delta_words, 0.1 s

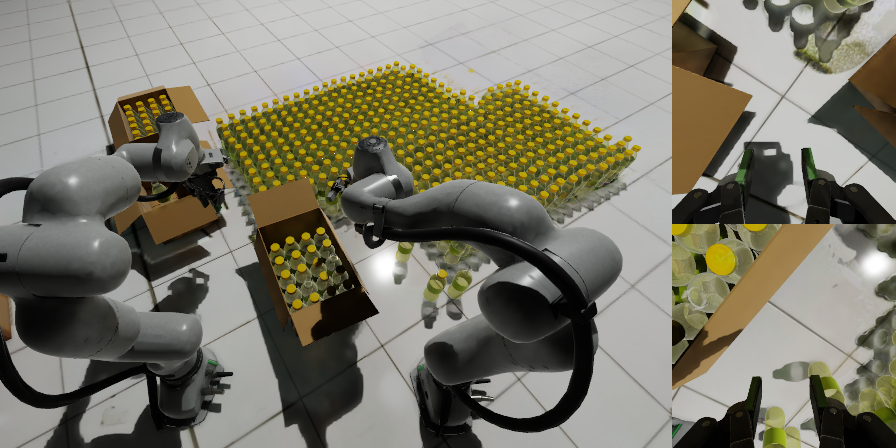R 92 851 624, 1 100 3, 38 -3 93, 46. L -416 851 706, 1 100 -2, 92 -2 -38, 47. Camera 1104, 0 80 59, 100 0 0

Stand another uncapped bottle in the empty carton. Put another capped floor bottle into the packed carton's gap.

R right 54 away 4 tipnear 2 ccw 1 tipleft 1 close 1 L right 70 up 3 near 63 tipaway 1 ccw 1 tipleft 1 close 1
